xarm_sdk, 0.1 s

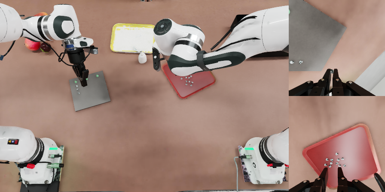R 388 -146 136, 4 -29 -96, 100 6 2, 22. L 318 328 127, -66 -9 -74, -50 -68 53, 8. Camera -93 15 1045, 35 1 -94, 0 -100 -1
right.set_servo_cartesian([388.1, -145.5, 136.3, 178.8, 17.1, 93.4])
right.set_gripper_position(213)
left.set_servo_cartesian([318.1, 328.1, 127.4, 144.5, 24.1, -52.4])
left.set_gripper_position(79)

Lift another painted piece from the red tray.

right.set_servo_cartesian([400.0, -177.0, 70.4, 179.9, 38.3, 95.4])
right.set_gripper_position(210)
left.set_servo_cartesian([294.6, 378.2, 85.1, 168.8, 31.8, -47.3])
left.set_gripper_position(0)
